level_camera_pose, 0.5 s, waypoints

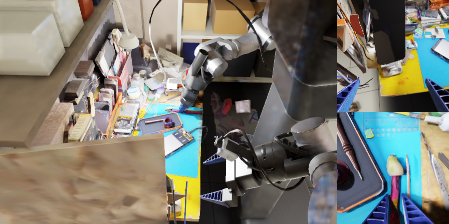R 48 724 774, -42 91 5, 13 0 99, 22. L 95 577 345, -79 59 16, 20 0 98, 102. Camera 742, 0 69 72, 100 0 0
R512681444458591505513500599022 L524644336421559516520500598102

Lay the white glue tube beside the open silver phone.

R512675443458591504510500599023 L524644336421559516520500598103
